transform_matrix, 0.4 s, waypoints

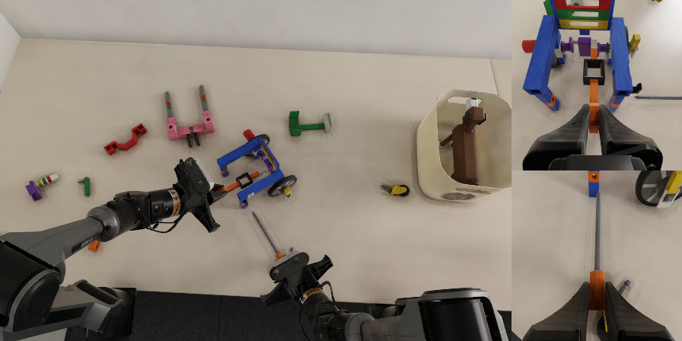R 113 -59 38, 59 35 -72, 55 -83 4, 13. L 254 92 94, 42 -60 -68, -82 -57 -1, 9. Camera -3 0 878, 37 2 -93, 6 -100 0
right matrix: 0.588 0.550 0.593 0.113 0.423 -0.834 0.354 -0.059 0.689 0.043 -0.723 0.038; gripper: 0.013
left matrix: 0.381 -0.823 0.421 0.254 -0.563 -0.568 -0.601 0.092 0.734 -0.009 -0.679 0.094; gripper: 0.009

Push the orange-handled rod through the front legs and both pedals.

right matrix: 0.581 0.554 0.597 0.114 0.422 -0.832 0.360 -0.053 0.696 0.042 -0.717 0.040; gripper: 0.000
left matrix: 0.381 -0.823 0.422 0.254 -0.562 -0.568 -0.601 0.093 0.734 -0.008 -0.679 0.094; gripper: 0.000
